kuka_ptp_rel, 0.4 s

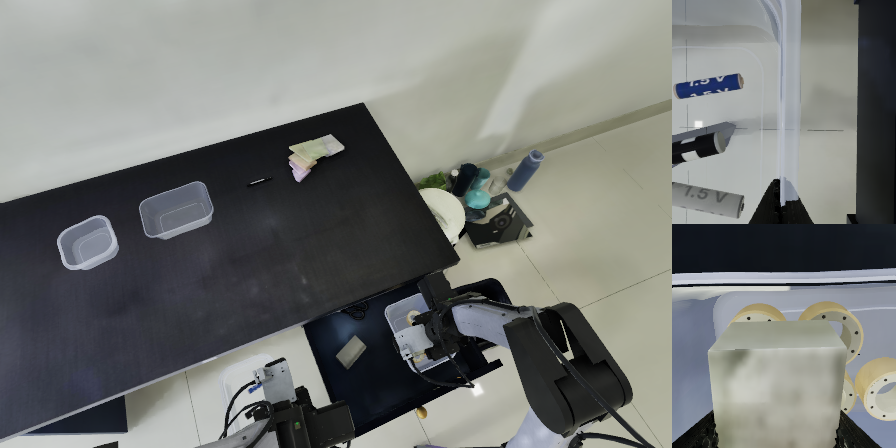R joints 18 111 46 -25 -5 -92, 257 -214 -78, -3 8 -100, 95 32 0, 41. L joints -73 91 47 -51 -24 -95, 129 112 27, 37 17 -91, 35 -93 -4, 2. Camera 77 14 832, 49 -2 -87, -3 -100 1

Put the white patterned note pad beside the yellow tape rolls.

R: PTP_REL {A1 0.04, A2 2.43, A3 -0.37, A4 2.77, A5 -0.03, A6 0.07}
R: GRIP(30.8)
L: GRIP(0.0)
